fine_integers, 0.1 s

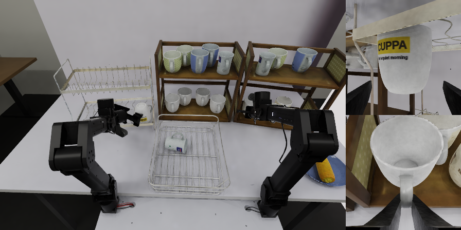R 423 -338 87, 75 -16 -65, -21 -98 0, 13. L 379 256 125, 79 -44 -42, 49 87 1, 87. Camera -322 50 704, 76 2 -65, 2 -100 0
42251,-33811,8735,27588,-2881,12813,1305,37862,25607,12499,5184,19482,-3136,8682

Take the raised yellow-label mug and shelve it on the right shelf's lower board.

42772,-33747,8035,27629,-2800,13002,0,37850,25610,12474,5195,19503,-3141,8752
